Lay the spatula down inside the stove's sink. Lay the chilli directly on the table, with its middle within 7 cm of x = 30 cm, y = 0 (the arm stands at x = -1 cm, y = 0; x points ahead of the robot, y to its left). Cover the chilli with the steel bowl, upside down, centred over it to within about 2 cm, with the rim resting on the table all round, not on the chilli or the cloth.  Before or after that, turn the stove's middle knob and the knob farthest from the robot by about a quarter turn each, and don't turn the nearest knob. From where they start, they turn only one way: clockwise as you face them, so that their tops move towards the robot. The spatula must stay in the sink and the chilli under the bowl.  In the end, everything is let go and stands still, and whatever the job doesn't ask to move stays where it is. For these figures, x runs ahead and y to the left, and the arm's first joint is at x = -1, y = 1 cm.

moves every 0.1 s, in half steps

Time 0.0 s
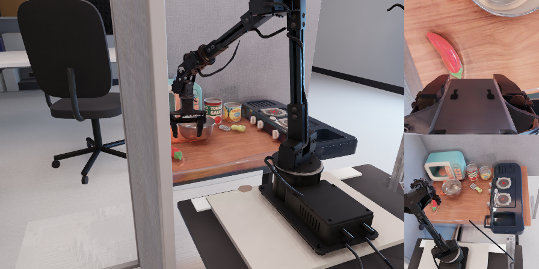C522 R491572427500600504401500486051

R531488539493476493500
R557476576487452489500
R573480601485454489494
R577490602483452484494
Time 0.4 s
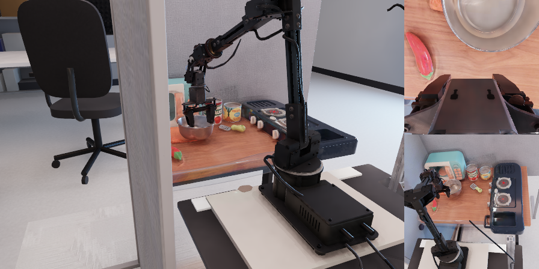C522 R502568442508600495413504452047

R577498602483450484495
R579504604483448484500
R577506600484450482500
R571508595485450485500
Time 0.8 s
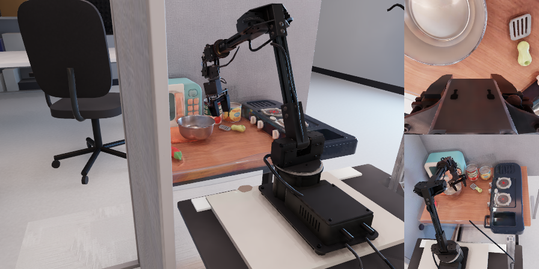C522 R517567463522597488440504420044

R563518582487458487500
R554526569489466487500
R541536554491472491500
R530544543493480493500
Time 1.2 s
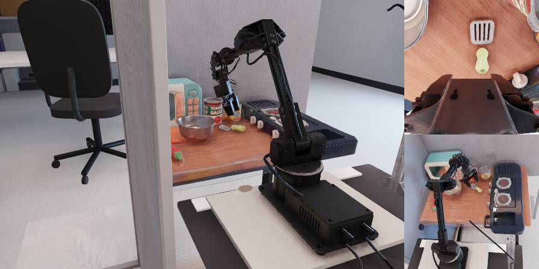C522 R527572477531594488462501407044

R520552526496490496500
R511560515498496498500
R503536508
R500512502
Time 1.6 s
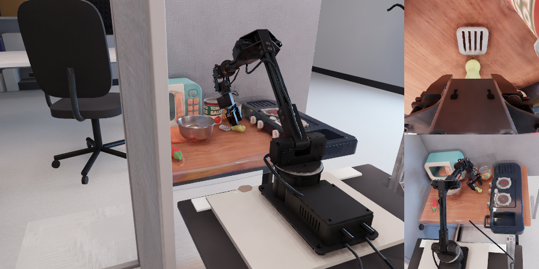C522 R529581479533593486464498407044

R497498506
R497496506
R498498504
R498498504
R498496504
R498498504
R498498504
R498498504
R498498504
R498498504
R498498504
R498496502
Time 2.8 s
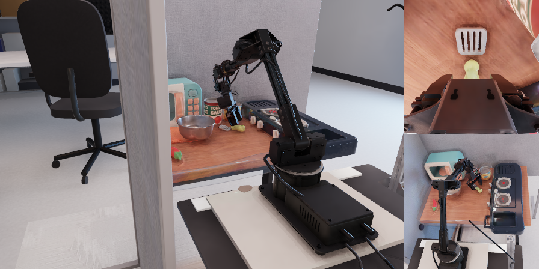C522 R529581479533593486464499407044

R498496504
R498496504
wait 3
R500506500
R500510498
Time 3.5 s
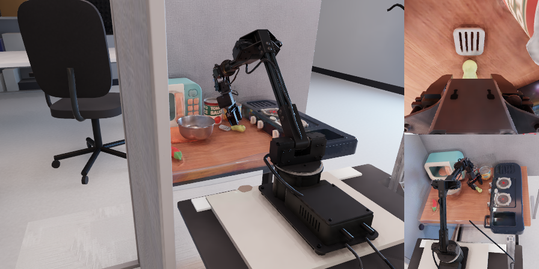C522 R529581480533594488465500406044

R502516496
R502516496
R505520492
R505518494
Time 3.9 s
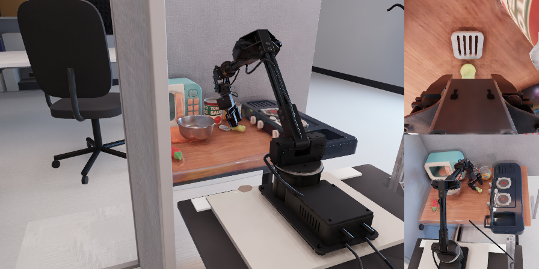C522 R529583480533594490466501406044

R507520495
R509520493
R509518493
R507516495
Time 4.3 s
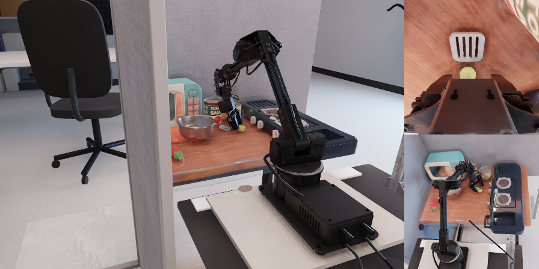C522 R530585480533594490466501406044

R505518494
R507518495
R509518493
R509518493
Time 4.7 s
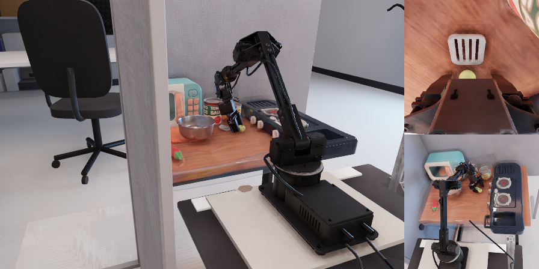C522 R531587480533594490467501406044

R500500500500500500500
R500500500
R500504498
R502506496
R502506496498500500460
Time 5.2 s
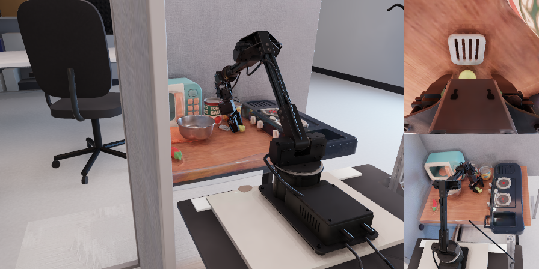C522 R531587480533594490467502406037

R502506496498500500460
R500504498500502500471
R502504498500502500480
R502504498500502500480
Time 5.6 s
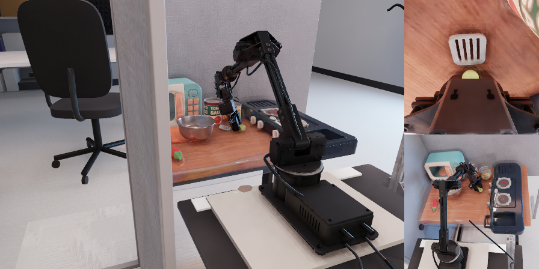C522 R531587480533594490467502406021

R502504498500502498480
R502474498
R502444498
R500416498
R500396502
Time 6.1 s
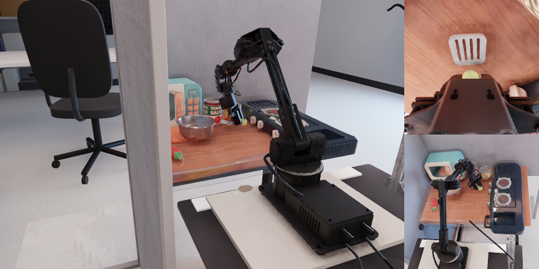C522 R531579479535593487466499406021

R500430504
R498474502
R498496498
hold
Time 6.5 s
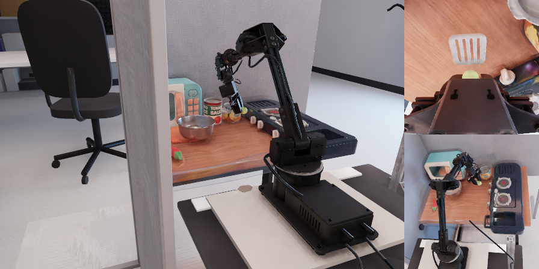C522 R531572480534594489466501406021

R498500496
R498498496
R500498496
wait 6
R543492472498486500490
R583482446498470500490
R607474434502468500490
R612476436504468500490
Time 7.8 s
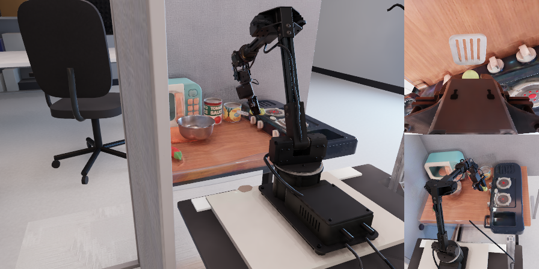C522 R546570469535594495488499401021

R607486434502466500490
R607492432502466500490
R607492430502466498490
R609494430502468498490
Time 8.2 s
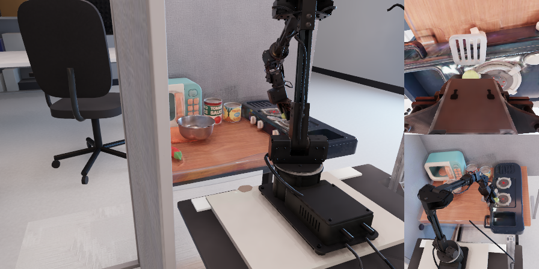C522 R567569456534594504517498402021

R598504437502472500490
R588514442502478500490
R569532452502488500490
R552546463502496500490
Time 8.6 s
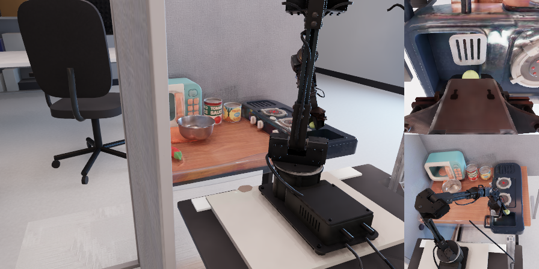C522 R582573447533594512533501405021

R535554473
R524556480
R511554485
R507542491
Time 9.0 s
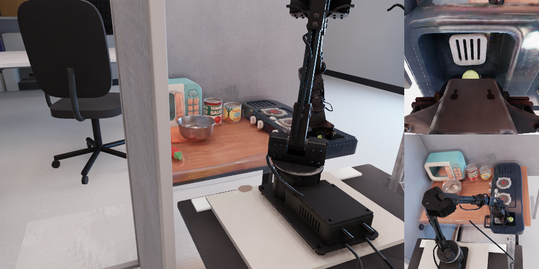C522 R587582444534593513534501406021

R503524494500502500515
R500512496500500500515
R500504498500500502512
R498504498
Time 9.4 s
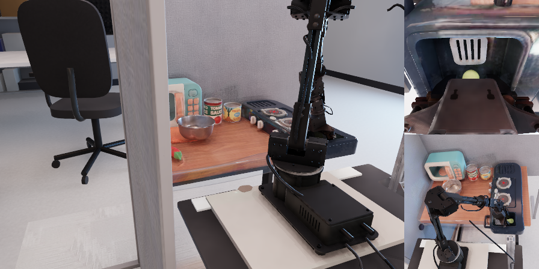C522 R587583443534593513534501406034

R498504498
R498504500
hold
R498504498
R498504500
hold
R498506500
R498504500
R498504498
R498504500
R498504500
R498504500
R498504500
R498504500
R498504500
R498504500
hold
R498504500
R498504500
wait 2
R498462500
R500422502
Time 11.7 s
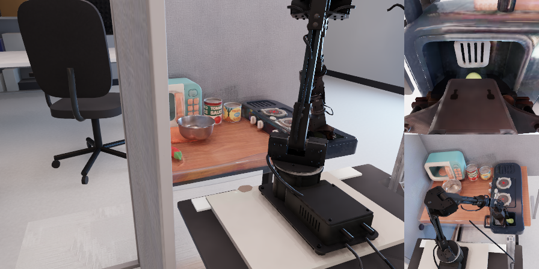C522 R586582442531595509534498406034

R486418517504516500500
R471424535510530501500
R445458551509550509491
R417480571513562513491
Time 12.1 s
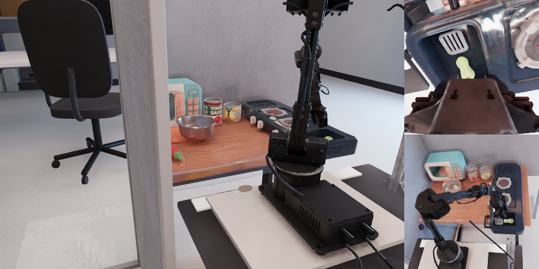C522 R581569447530595504500504400029

R408490578511564515489
R407502574506566517493
R407502574507566515490
R405500571506566517493
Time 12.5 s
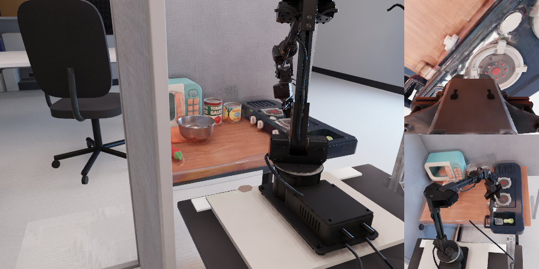C522 R565569462518598497447507415016

R405502571508566517492
R407502572509568515495
R413502570507564515495
R417504569507558515500
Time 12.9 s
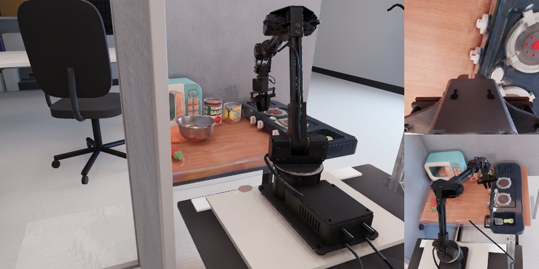C522 R548569476505600498411503454005

R440512567503538510494
R462518567501520506500
R485526557500510502500
R498528546
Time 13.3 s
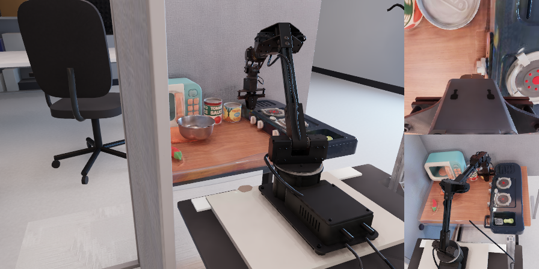C522 R542573488501600499405500468000

R512528527
R519530512
R514514505
R502502502
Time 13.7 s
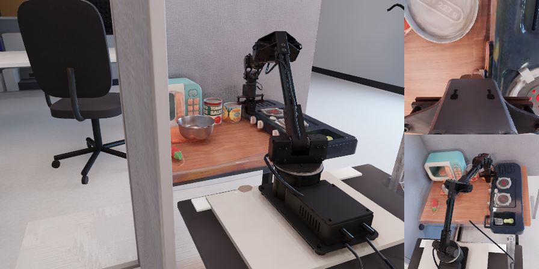C522 R543578490501600497406500467000

R502494504
R500496504
R500496502
R500496504
R502496504
R500496504
R502496504
R500494504
R500494502
R502496504
R500494504
R500496502
R500496502
R500496504
R502494504
R502494504
R502496504
R502494504
R500496502
R500496502
R500496504
R500496502
R500494502
R504504502
R504512504
R504520502
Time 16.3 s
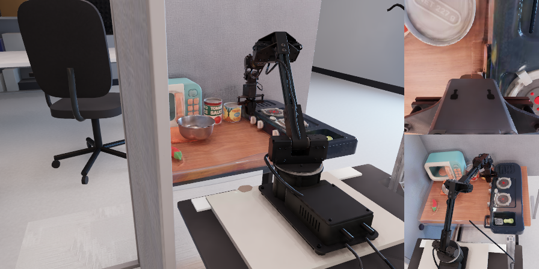C522 R543579491501600498406500467000

R504524502
R504516500
R502512500
R505510492
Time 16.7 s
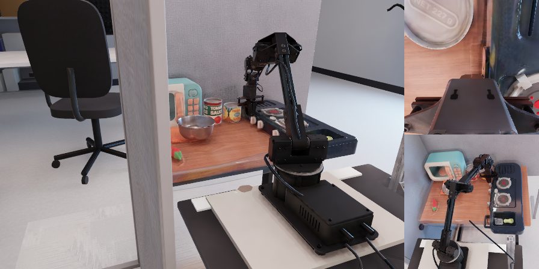C522 R543579492501600500406501466000

R507510485
R508510481
R510510475
R510510475
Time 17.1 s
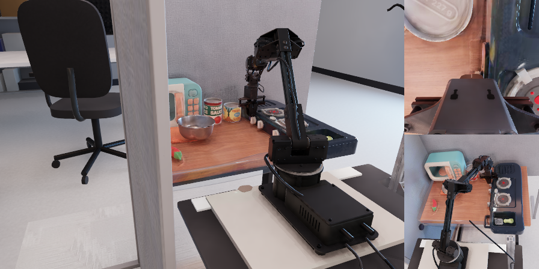C522 R544579490501600502406501466000

R511510473
R508492479
R505472486
R510478475
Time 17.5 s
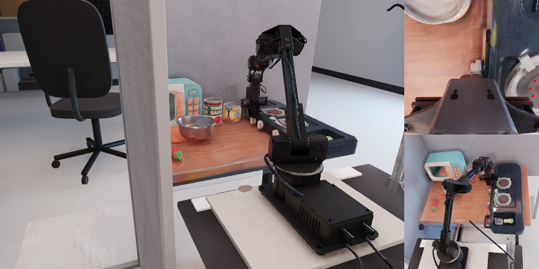C522 R545579486501600498406500467000

R514488461
R513498469
R510502483
R505512490
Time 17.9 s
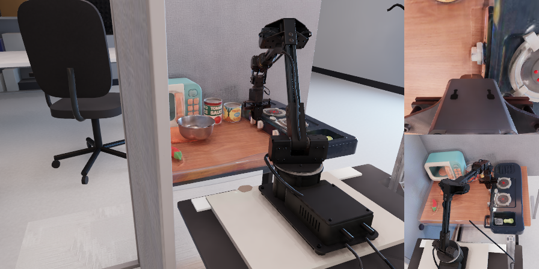C522 R547580481501600499406500466000

R505520492
R504516496
R505512494
R505508486
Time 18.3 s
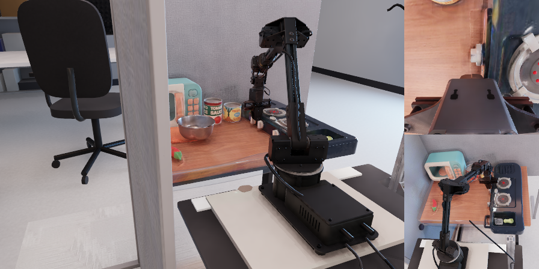C522 R547580481500600501406501466000

R508510479
R510504475
R513504473
R514502475
